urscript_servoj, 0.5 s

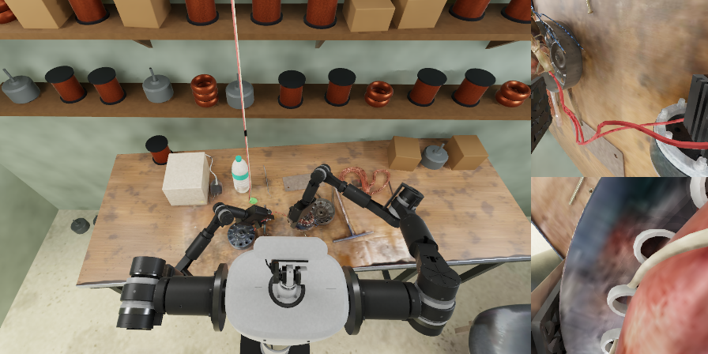R joints -31 80 23 -73 82 93 6, 412 -73 148, -34 28 -90, 69 -58 -44, 32. L joints -96 -91 131 -113 -30 77 127, 448 60 115, 16 -72 -67, -4 67 -74, 60. Camera -178 43 1380, 57 2 -82, 2 -100 -1
servoj([-0.5363, 1.3917, 0.4021, -1.2676, 1.4341, 1.6268, 0.1122]) # right
rq_move(154) # right
servoj([-1.6671, -1.5808, 2.2867, -1.9800, -0.5153, 1.3468, 2.2188]) # left
rq_move(63) # left

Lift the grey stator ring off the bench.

servoj([-0.6401, 1.2700, 0.5492, -1.2767, 1.6196, 1.5466, 0.1757]) # right
rq_move(255) # right
servoj([-1.6271, -1.5752, 2.2225, -1.9779, -0.6327, 1.2442, 2.3086]) # left
